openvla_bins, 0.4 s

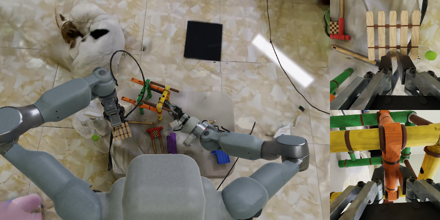R -19 -47 1257, -76 -63 16, 7 -33 -94, 20. L -209 71 1222, 7 58 81, -95 30 -13, 10. Camera 1285, 0 -35 -94

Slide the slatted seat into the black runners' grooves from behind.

128 128 128 128 128 128 21 122 48 124 129 103 63 0
